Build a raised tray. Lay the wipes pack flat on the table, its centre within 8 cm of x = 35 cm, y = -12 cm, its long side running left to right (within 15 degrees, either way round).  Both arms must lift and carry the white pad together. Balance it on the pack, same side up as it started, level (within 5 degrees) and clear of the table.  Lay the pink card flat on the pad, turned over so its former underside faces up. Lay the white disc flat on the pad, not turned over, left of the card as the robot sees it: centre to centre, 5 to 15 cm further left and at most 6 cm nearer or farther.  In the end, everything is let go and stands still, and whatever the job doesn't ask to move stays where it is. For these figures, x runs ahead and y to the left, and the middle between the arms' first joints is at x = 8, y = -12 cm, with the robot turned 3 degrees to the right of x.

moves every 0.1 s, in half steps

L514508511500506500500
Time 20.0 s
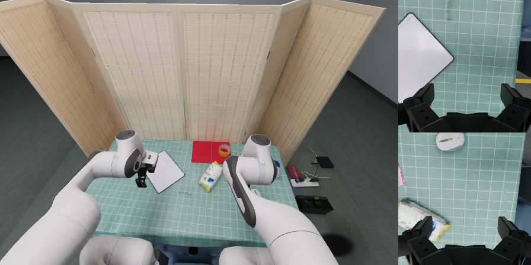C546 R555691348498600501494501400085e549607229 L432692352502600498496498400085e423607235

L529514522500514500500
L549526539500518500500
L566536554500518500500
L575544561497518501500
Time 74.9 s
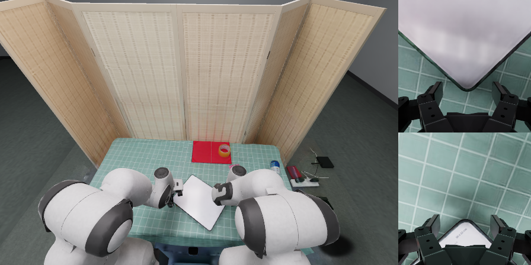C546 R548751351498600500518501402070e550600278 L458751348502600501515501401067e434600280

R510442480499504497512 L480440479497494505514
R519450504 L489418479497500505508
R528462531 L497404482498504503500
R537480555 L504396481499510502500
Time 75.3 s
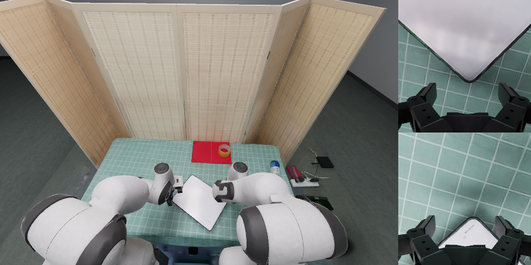C546 R549745355499600503517503402078e550600274 L458742350501600501513501401079e433599270

R536494545495502497500 L506414478499510502500
R538508553492500498500 L516420477497510501500
R538516558491500499500 L525424478496512500500
R540518569491500499500 L535422481494514499500
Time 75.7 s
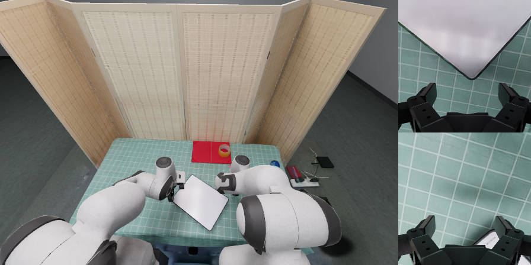C546 R553744364500600504516504401078e551600280 L461732351500600502508502400079e432600259

R534518556491498499500 L529436483494512499500
R537518559491498499500 L535438484494512499500
R537518562491498499500 L540438484494514499500
R539518570491498499500 L546434486494516499500
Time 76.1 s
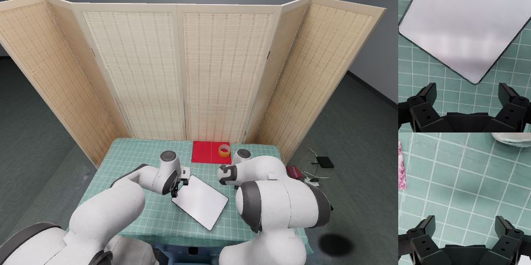C546 R558746375500600503516504401078e553603290 L467722353500600502501502400079e431601255

R534514556491498499500 L538446483495512501500
R534518560491498499500 L542446485495512501505
R535520563491498499500 L544446485495514501505
R538520572493496500500 L551442489493516503500
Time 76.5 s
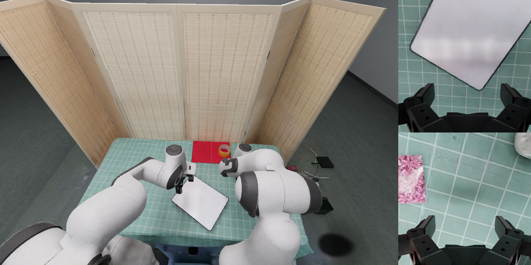C546 R563748387500600503516503401078e555608300 L476713355502600503493503400084e430601255

R533518557493496500500 L542452485493514503500
R534522560493498500500 L540458487493514503500
R534526564493498500500 L539466489492514502500
R536528573493498500500 L543466491491516504500
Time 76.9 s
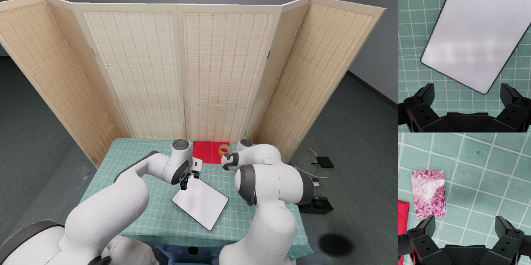C546 R567750397500600503517503401078e556612307 L483706357502600504487504401084e430601255

R531522558493498500500 L535474488491514504500
R528528554493498500500 L525482485491512504500
R526532546493498500500 L516490481491508504500
R524532542493498500500 L508494479492508505500
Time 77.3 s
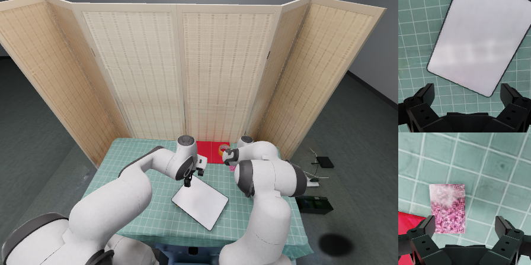C546 R571755407500600503517503401078e558619316 L489703359502600503481504402084e431600259

R521528536493498500500 L504496477492506505500
R519524527493498500500 L503496476493506503500
R515516521493498500500 L501496475493504503500
R513512513495498501500 L498496476493504503500
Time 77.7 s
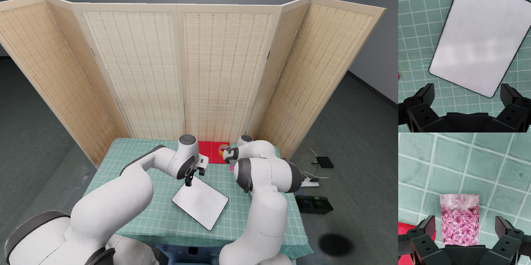C546 R573760413500600502517502401078e559624321 L490702359502600503479504402084e431600260

R510512506495498501500 L495498474492502505500
R509512501495498501500 L495498474492502505500
R505512499495498501500 L493500473492502505500
R505512499495498501500 L493500473493502503500
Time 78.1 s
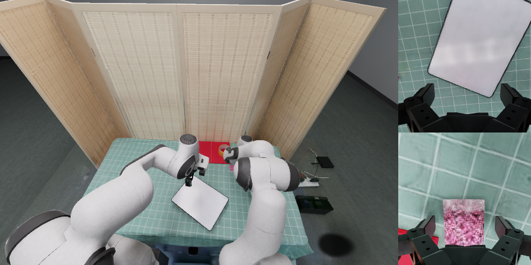C546 R574763414500600502517502401078e560626324 L490702358501600502478502402084e431600260

R505508499 L495500478493500503500
R505502496 L495498485
R505498496 L496496491
R504494493 L496496495
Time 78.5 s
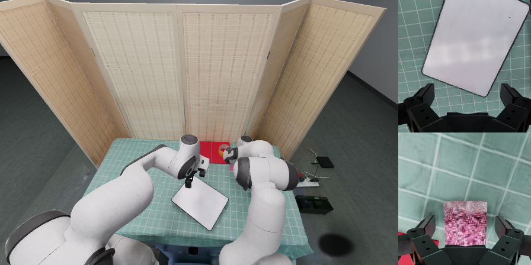C546 R574764415500600501517501401078e560627325 L490702356500600499478499403084e431600260

R504492493 L497496498
R505492491 L497496498
R503492490 L498496499
R501492494
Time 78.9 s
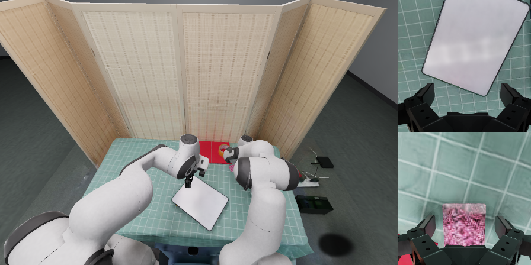C546 R575764414500600500518500402078e561627325 L489702356500600500478500402084e431600259

R497494493
R495494497
R495494497 L499504497
R498494496 L499504497
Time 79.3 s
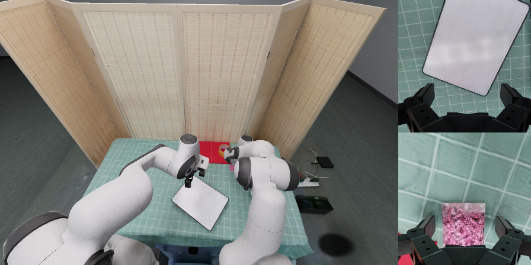C546 R574764414500600500518500402078e561627325 L489701356500600500478500402084e431600259

R499494497 L499504497
R500496496
R500498496
R500500496
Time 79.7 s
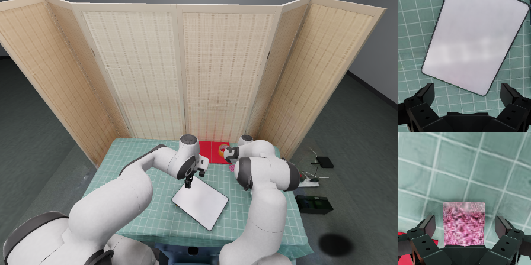C546 R574763414500600500518500402078e561627324 L489702356500600500478499402084e431600259

R500502496
R499502495
R498502496
R499500497
hold
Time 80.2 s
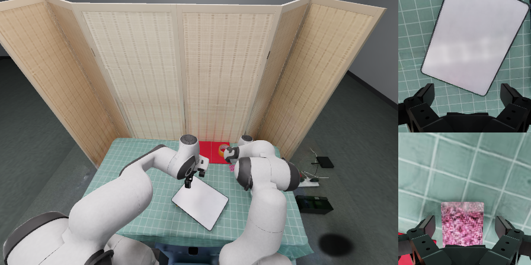C546 R574763414500600499518500402078e561627324 L489702356500600499478499402084e431600259

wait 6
R500502504
R500502507
R499502509
R500502512
R501504510500498500492
R499506509500498500492
R499508509500498500495
